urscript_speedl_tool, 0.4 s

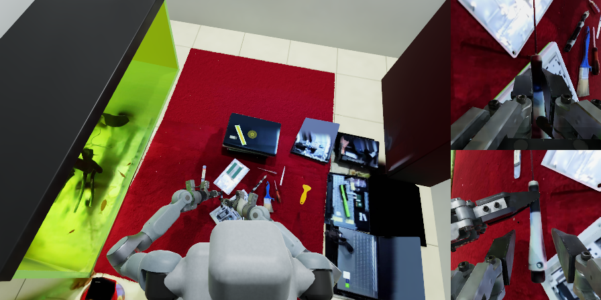R 6 1435 390, -60 67 44, 75 67 0, 37. L -4 1442 429, 64 70 31, 74 -68 1, 10. Camera 1538, 1 90 44, 100 -1 0

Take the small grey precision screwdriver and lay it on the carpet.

speedl(in_tool([0.005, 0.008, -0.044, -0.04, 0.01, 0.04]), a=5) # right
rq_move(157) # right
speedl(in_tool([0.017, -0.049, -0.046, 0.06, -0.01, 0.04]), a=5) # left
rq_move(255) # left
